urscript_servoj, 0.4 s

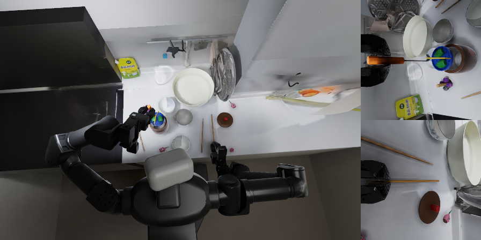R joints 142 -92 -68 -143 -57 -23 -61, 269 -277 21, 75 -3 -66, -4 -100 1, 4. L joints -79 53 -49 -135 -25 -36 -92, 411 86 355, 67 -24 -70, 34 94 -1, 16. Camera 77 -49 1219, 29 -1 -96, -7 -100 -1
servoj([2.4867, -1.6009, -1.1936, -2.4928, -1.0026, -0.3978, -1.0708]) # right
rq_move(243) # right
servoj([-1.3811, 0.9264, -0.8513, -2.3604, -0.4284, -0.6268, -1.6047]) # left
rq_move(211) # left

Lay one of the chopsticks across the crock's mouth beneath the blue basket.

servoj([2.3196, -1.3112, -1.4380, -2.7805, -1.2477, -0.0467, -0.7984]) # right
rq_move(255) # right
rq_move(255) # left
